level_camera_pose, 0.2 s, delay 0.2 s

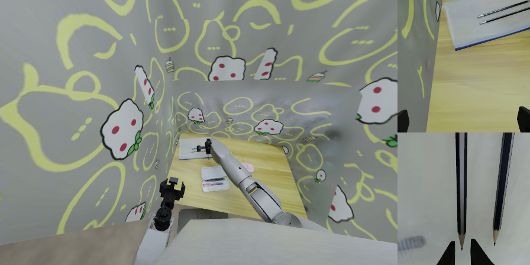R 97 887 440, -1 98 21, -8 -21 97, 13. L -135 717 146, 4 59 81, 98 15 -16, 89. Base. Camera 910, 1 82 58, 100 -1 0
R524722360499598521492479597013 L466679286504559581598515484089 B500500500

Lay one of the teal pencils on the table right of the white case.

R524721359499598520492480598008
